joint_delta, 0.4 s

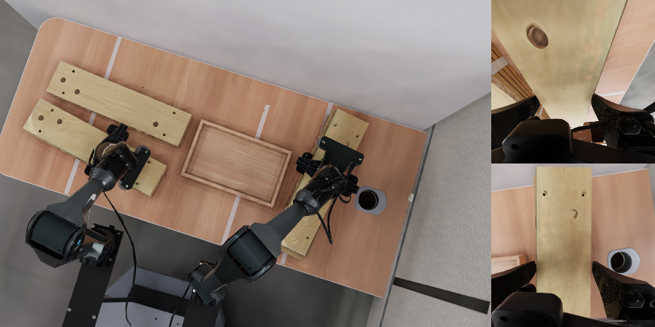R joints -35 110 -75 6 48 -25, 364 -339 67, 24 -4 -97, -14 -99 0, 99. L joints -11 87 -35 38 49 63, 224 225 51, 7 46 -88, -99 14 0, 91. Camera 137 -197 1521, 12 4 -99, 33 -94 0

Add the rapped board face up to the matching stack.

R500500500500500500497 L500500503502500499464
